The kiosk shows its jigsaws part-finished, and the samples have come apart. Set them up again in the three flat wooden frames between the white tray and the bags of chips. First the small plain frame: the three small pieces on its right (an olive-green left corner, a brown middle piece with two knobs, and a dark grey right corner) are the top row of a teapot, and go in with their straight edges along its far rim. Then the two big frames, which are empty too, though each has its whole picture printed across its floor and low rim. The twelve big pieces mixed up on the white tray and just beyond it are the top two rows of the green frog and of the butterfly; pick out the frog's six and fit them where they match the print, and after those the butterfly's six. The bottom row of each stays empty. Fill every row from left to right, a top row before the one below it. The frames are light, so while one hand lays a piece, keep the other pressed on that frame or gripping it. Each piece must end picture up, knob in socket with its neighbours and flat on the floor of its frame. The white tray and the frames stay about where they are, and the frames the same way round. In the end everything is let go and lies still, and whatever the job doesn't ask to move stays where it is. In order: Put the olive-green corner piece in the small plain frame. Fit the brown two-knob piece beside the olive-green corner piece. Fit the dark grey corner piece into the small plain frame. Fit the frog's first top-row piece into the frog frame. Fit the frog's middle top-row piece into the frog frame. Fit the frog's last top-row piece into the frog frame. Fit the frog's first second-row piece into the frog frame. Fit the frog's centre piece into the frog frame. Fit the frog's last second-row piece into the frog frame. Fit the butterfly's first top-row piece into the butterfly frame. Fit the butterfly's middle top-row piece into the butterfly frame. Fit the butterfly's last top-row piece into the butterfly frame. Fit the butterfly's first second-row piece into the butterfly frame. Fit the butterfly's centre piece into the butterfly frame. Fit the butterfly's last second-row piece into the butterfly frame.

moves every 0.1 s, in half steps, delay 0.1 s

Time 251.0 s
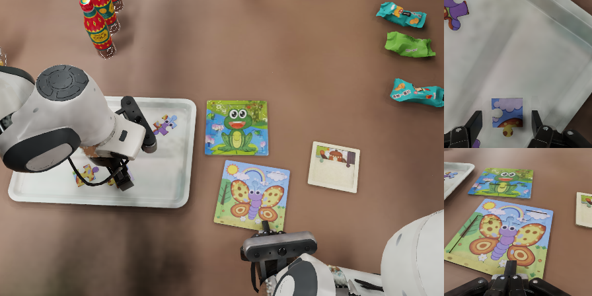C565 R518714302493564577600501508000e576567255 L439712332501600499549499413062e380558287

R512536493
R512536493
R512536493
R512536493
R512536493
R512536493
R512536493
R512536493
R512536493
R512536493
R512536493
R512536493
R512536493
R512536493
R512536493
R512536493
R512536493
R512536493
R512536493
R512536493 L498506501
R512536493 L499512503
R512536493 L501518502
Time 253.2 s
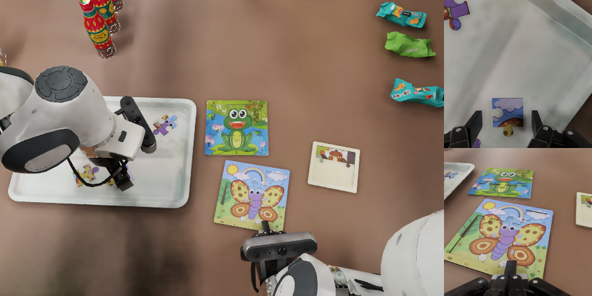C565 R518714302493564577600501508000e576567255 L439712333501600500549499413062e380558286

R512536493 L503524501
R512536493 L506526500
R512536493 L508528499
R512536493 L511530500
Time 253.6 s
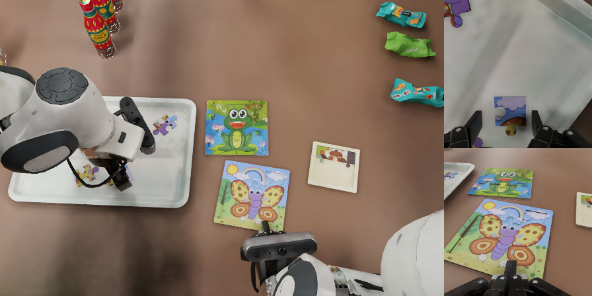C565 R518714302493564577600501508000e576567255 L438713333499600500548501413062e380558287

R512536493 L508526499
R512536493 L507522497
R512536493 L508518499
R512536493 L508514499
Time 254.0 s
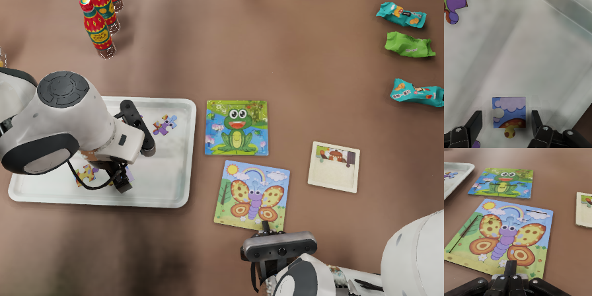C565 R518714302493564577600501508000e576567255 L437715333499600500548500413062e381559288

R512536493 L508514499
R512536493 L508514499
R512536493 L508514499
R512536493 L508512499
R512536493 L506510500
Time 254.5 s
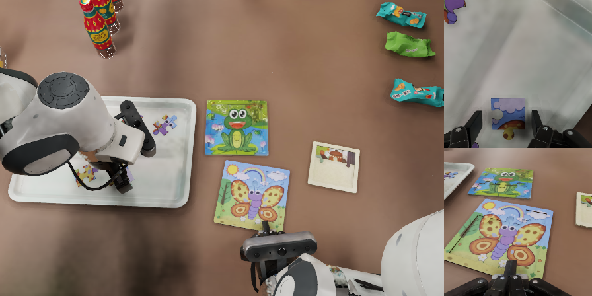C565 R518714302493564577600501508000e576567255 L438716332500600500549500413062e381559289

R512536493 L505506502
R512536493 L503502503
R512536493
R512536493
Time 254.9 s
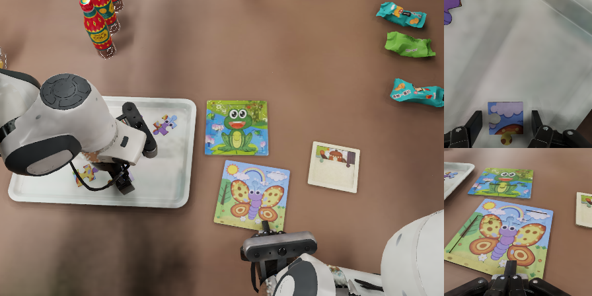C565 R518714302493564577600501508000e576567255 L438717332501600499549499413062e381560291

R512536493
R512536493
R512536493
R512536493
R512536493
R512536493
R512536493
R512536493
R512536493
R512536493
R512536493
R512536493
R512536493
R512536493
R512536493
R512536493
R512536493 L497498499500500500460
R512536493 L497498499500500500460
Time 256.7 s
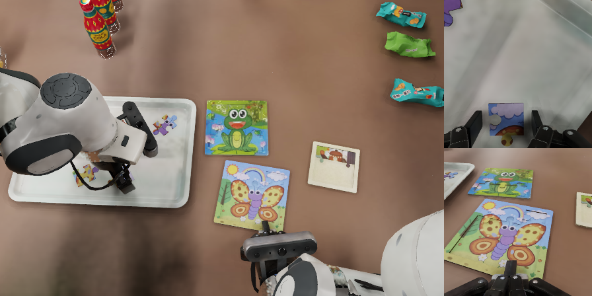C565 R518714302493564577600501508000e576567255 L439717333501600499549499413061e381560291

R512536493 L497498499500500500460
R512536493 L497498499500500500460
R512536493 L499502496500500500460
R512536493 L499502496500500500460
